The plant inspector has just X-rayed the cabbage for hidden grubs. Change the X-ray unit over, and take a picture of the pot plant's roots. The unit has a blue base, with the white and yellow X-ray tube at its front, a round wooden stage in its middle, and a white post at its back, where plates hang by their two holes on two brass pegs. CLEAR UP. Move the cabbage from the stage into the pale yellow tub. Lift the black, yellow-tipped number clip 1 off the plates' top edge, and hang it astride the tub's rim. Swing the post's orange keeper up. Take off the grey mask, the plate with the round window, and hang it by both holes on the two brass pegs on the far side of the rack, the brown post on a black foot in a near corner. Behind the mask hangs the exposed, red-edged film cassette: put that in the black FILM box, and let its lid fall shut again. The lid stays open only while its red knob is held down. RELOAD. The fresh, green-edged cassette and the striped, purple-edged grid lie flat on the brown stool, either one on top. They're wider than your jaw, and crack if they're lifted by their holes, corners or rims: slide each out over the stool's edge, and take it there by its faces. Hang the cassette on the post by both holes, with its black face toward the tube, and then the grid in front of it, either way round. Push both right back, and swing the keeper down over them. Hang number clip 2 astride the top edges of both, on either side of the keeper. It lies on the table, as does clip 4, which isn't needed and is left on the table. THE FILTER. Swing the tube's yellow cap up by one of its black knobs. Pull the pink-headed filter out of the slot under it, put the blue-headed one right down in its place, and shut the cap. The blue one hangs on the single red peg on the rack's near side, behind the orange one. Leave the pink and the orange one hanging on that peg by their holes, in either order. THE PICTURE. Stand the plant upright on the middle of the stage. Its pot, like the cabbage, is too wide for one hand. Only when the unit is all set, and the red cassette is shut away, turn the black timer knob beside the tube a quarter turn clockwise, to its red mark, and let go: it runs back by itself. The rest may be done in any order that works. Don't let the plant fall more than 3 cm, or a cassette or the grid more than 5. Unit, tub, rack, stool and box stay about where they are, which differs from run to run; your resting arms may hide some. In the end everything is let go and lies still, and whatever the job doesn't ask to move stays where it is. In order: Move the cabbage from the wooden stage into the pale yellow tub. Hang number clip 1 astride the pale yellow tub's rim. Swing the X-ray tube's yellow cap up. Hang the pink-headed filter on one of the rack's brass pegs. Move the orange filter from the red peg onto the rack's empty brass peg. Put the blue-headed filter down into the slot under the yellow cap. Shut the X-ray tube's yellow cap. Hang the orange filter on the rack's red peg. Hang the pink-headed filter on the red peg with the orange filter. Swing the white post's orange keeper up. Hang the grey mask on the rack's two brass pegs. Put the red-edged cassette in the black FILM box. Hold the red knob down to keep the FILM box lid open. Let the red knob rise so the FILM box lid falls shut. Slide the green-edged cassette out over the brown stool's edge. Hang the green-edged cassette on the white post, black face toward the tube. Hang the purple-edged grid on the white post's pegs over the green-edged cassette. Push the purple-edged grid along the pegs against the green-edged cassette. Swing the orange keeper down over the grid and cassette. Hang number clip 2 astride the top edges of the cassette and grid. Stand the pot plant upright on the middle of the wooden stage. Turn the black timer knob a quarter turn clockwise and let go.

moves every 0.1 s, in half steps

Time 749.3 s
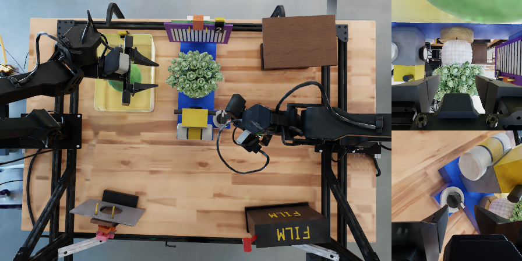C588 R523661259443581513434445551036 L471653289593537496504501600052

hold
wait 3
R490518504
R481532507499500499500
R483530508
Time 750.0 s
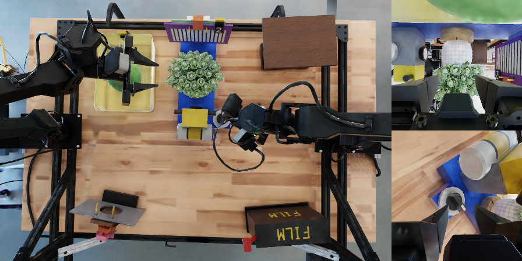C588 R521665260443581513434445551036 L471653289593537496504501600052

R486522502
R486520502
R487518504
R491512503
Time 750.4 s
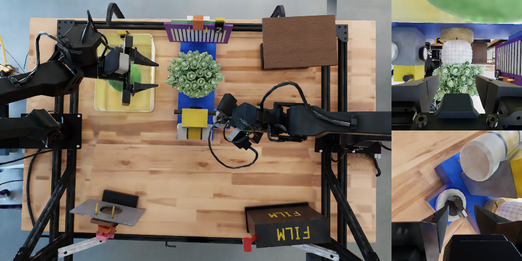C588 R519668261443581513434446551036 L471653289593537496504501600052

R493510501497504500495
R494510500496506501495
R493508501496508501500
R496506501496506501500
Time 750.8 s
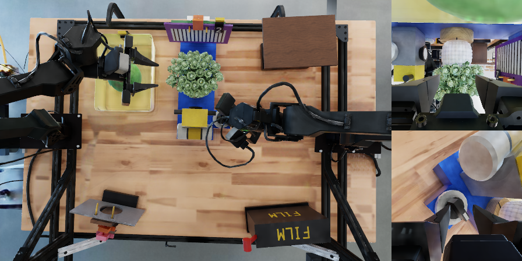C588 R518670261444582513436447555032 L471653289593537496504501600052

R497504500489514503495
R497504500482524504495
R499504499477532505494
R497504500477532505500
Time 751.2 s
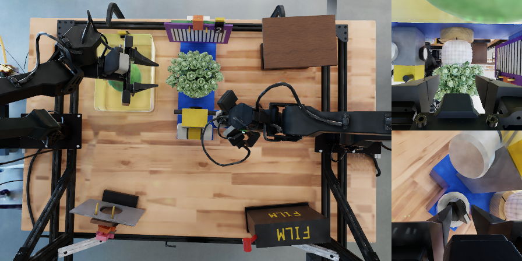C588 R518671261444582513448453571027 L471653289593537496504501600052

R497502500477532505493
R499502501476532506494
R499502501476532506491
R499502501477532505494
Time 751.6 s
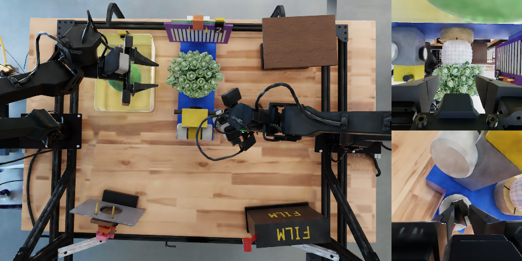C588 R517671260444582512467464587019 L471653289593537496504501600052

R499500501477532505493
R499500501477532505495
R500502500477532505493
R500502503477532505494
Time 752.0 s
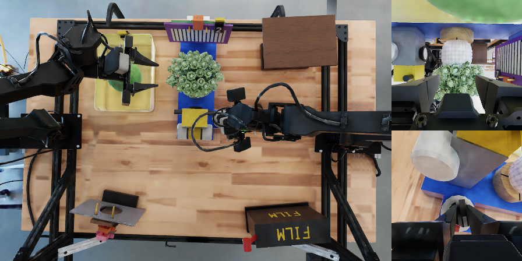C588 R517672260444582513489477597013 L471653289593537496504501600052

R500502500479530504494
R499500501480528505500
R500502500486520505500
R501502501490514501500
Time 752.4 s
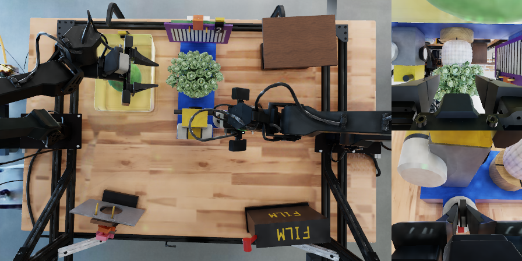C588 R517672260444582513506489599010 L471653289593537496504501600052

R501502501494508500500
hold
hold
hold
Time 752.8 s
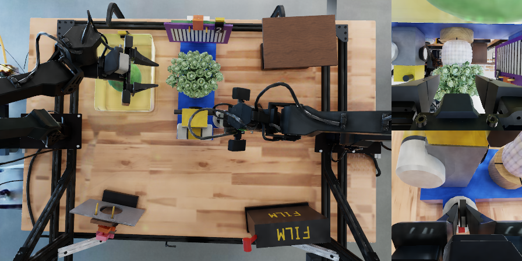C588 R517672260444582513508490599010 L471653289593537496504501600052

hold
hold
R503498500500500500508
R504494499500500500508
R514480498500500500512
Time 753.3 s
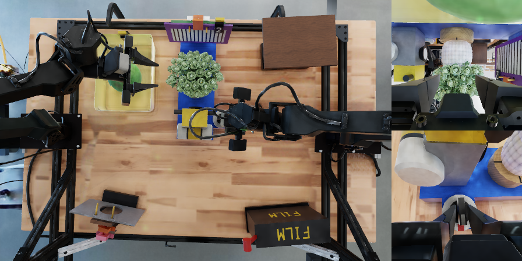C588 R518671260445582513509490599018 L471653289593537496504501600052

R521466493500498500507
R533450491500498500509
R541440491500500500506
R536446491501500501506
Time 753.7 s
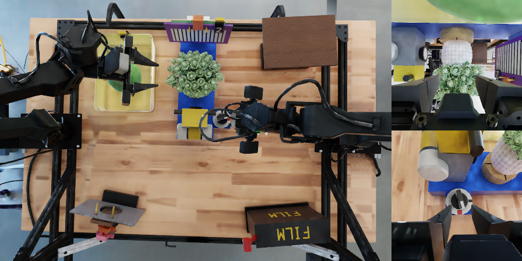C588 R525662259445582513508490599028 L471653289593537496504501600052

R527458494
R513478496
R503490497
R499496499
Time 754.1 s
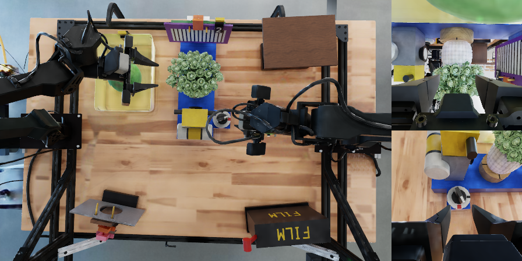C588 R527658258445582513508489599030 L471653289593537496504501600052

hold
R499496499
hold
R499496499
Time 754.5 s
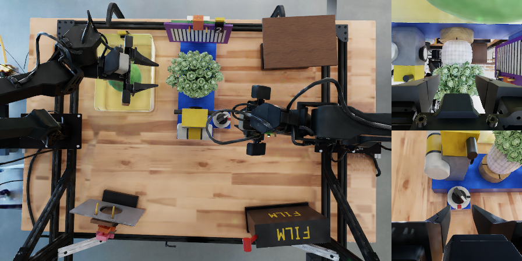C588 R527658258445582513508489599030 L471653289593537496504501600052

hold
R499496499
hold
hold
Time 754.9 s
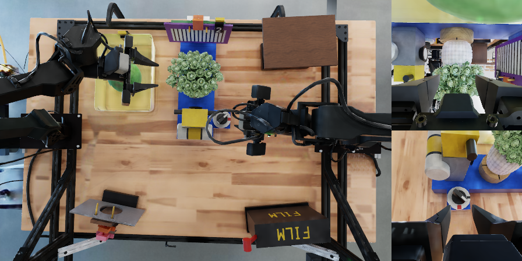C588 R527658258444582513508489599030 L471653289593537496504501600052

hold
hold
hold
hold
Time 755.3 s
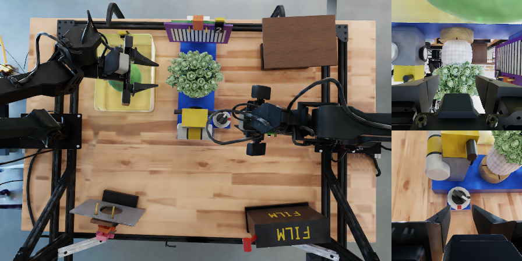C588 R527658258444582513508490599030 L471653289593537496504501600052

hold
hold
hold
hold
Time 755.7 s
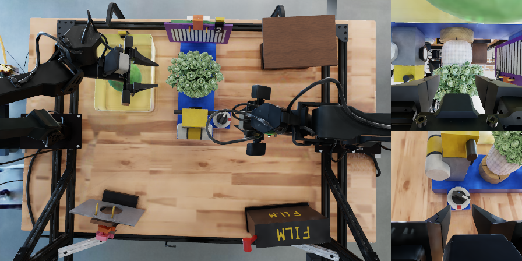C588 R527658258444582513508490599030 L471653289593537496504501600052

hold
hold
hold
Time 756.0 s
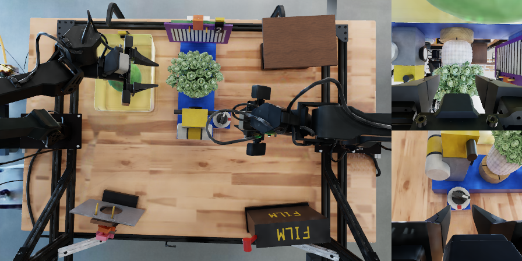C588 R527658258444582513508490599030 L471653289593537496504501600052

hold
hold
hold
hold
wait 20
done
